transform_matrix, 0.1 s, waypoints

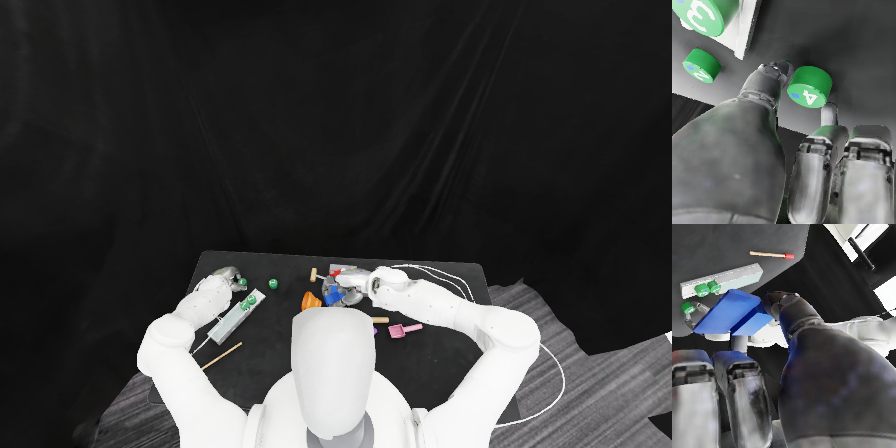R 413 17 229, -29 65 -70, -91 -41 0, 28, tips -34 -76 201, -33 -112 199, -19 -75 100, -1 -79 94, 18 -86 82. L 593 375 18, 20 -27 -94, 80 60 0, 44, tips -48 69 200, -46 122 199, -27 76 99, -7 78 93, 13 87 85. Camera -89 -5 1209, 64 0 -77, 1 -100 0
right matrix: 0.288 -0.912 -0.292 0.413 -0.640 -0.410 0.650 0.017 -0.713 0.000 -0.701 0.229; gripper: 0.028; thumb: -0.034 -0.076 0.201; index: -0.033 -0.112 0.199; middle: -0.019 -0.075 0.100; ring: -0.001 -0.079 0.094; little: 0.018 -0.086 0.082
left matrix: -0.566 0.799 0.203 0.593 0.753 0.602 -0.266 0.375 -0.334 0.002 -0.942 0.018; gripper: 0.044; thumb: -0.048 0.069 0.200; index: -0.046 0.122 0.199; middle: -0.027 0.076 0.099; ring: -0.007 0.078 0.093; little: 0.013 0.087 0.085

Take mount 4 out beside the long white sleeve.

right matrix: 0.286 -0.913 -0.291 0.413 -0.641 -0.408 0.650 0.018 -0.713 0.001 -0.701 0.229; gripper: 0.015; index: -0.033 -0.113 0.200
left matrix: -0.567 0.798 0.205 0.593 0.752 0.603 -0.267 0.375 -0.336 0.003 -0.942 0.018; gripper: 0.047
